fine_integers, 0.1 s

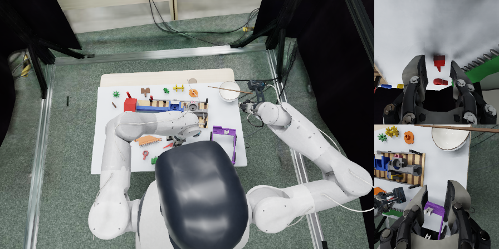R 458 -270 204, 55 30 -78, 0 -93 -36, 27. L 339 71 15, -10 33 -94, -95 -30 0, 36. Camera 9 16 1235, 33 -2 -94, -5 -100 0
45804,-27034,20446,-26655,1481,-8034,2676,33918,7078,1531,-23411,17093,4180,3647

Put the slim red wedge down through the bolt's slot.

45797,-27014,20453,-26660,1466,-8039,2753,33853,7081,1489,-23391,17121,4191,0
